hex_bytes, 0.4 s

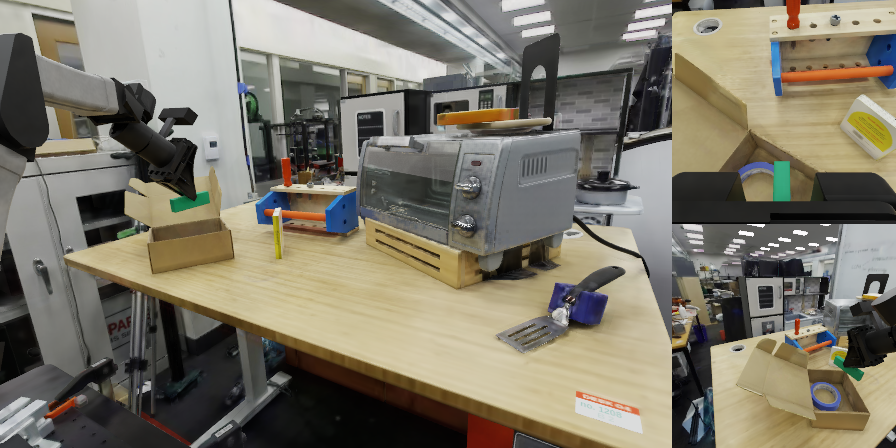R -335 136 794, 40 64 65, 83 5 -56, 12. Camera 289, -2 27 96, 100 6 0

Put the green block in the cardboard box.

7C76B28F0870804751FFF
